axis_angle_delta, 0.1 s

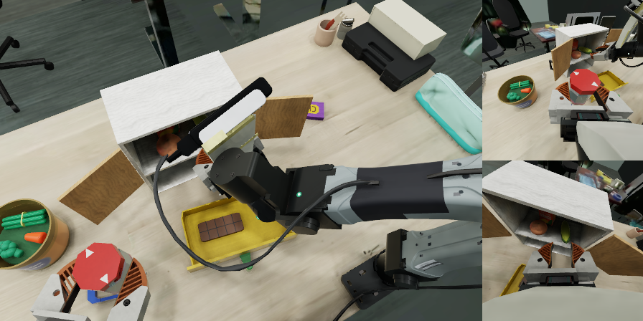R 352 -40 140, 87 6 -48, 18 -96 20, 51. L 219 209 165, 78 -53 -32, -57 -82 0, 63. Camera 66 58 659, 41 -21 -89, -46 -89 0

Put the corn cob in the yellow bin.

right position: 1.4 -0.6 -0.6; rotation: -0.52 0.47 -0.71 1.3; gripper: 5.1
left position: 0.0 0.0 0.0; rotation: -0.69 -0.32 -0.65 0.1; gripper: 4.8
